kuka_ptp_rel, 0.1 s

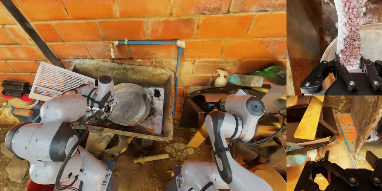R joints -4 -63 -7 -160 -3 126 -8, 349 -363 406, 48 0 -87, 1 100 1, 89. L joints -30 -14 25 -153 17 138 75, 405 279 164, 1 9 -100, 100 -7 0, 46. Camera -109 21 1187, 53 2 -85, 7 -100 2

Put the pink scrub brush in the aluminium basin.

L: PTP_REL {A1 -0.98, A2 1.58, A3 -0.84, A4 0.91, A5 -0.84, A6 0.50, A7 -0.96}
L: GRIP(6.6)
